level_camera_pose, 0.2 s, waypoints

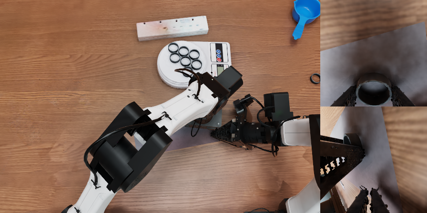R 137 887 229, -85 52 11, 51 85 -9, 0. L 97 881 261, 0 100 2, 99 0 -10, 30. Camera 901, -1 94 33, 100 1 0
R534722307415552511551585491000 L524720315500600502599500490030

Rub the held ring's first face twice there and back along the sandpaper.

R539728306421560511559580487000 L528718316505600500600495491000
